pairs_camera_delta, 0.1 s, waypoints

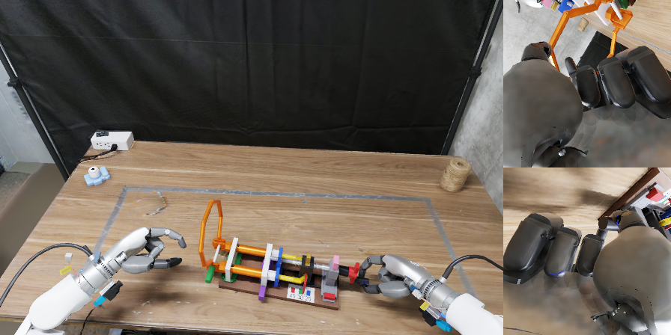R 278 287 863, -51 58 63, -19 64 -74, 14, tips -68 -151 228, -67 -173 228, -31 -138 134, -12 -143 127, 7 -146 125. L -164 196 782, 95 30 10, 15 -71 68, 26, tips -52 153 219, -51 187 220, -18 147 127, 0 152 117, 17 159 112. Camera 836, 1 -75 -66

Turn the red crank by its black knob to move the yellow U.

R: position x=+4 y=-21 z=+7 rotation rx=+0.7 ry=+0.3 rz=-0.2 grip=-14 thumb thumb_x=+0 thumb_y=+0 thumb_z=+0 index index_x=+0 index_y=+0 index_z=+0 | L: position x=+0 y=+0 z=+0 rotation rx=-0.8 ry=+0.2 rz=+0.4 grip=+2 thumb thumb_x=+0 thumb_y=+1 thumb_z=+0 index index_x=+0 index_y=-1 index_z=+0 ring ring_x=+0 ring_y=+0 ring_z=+0
